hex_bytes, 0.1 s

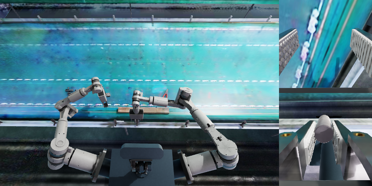R -34 1184 394, 0 100 1, 100 0 -2, 19. L -282 1129 531, 0 100 1, 32 1 -95, 62. Camera 1233, -1 88 48, 100 1 0

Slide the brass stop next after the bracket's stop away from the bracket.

8058508008077FF801D2B800800800800800800370
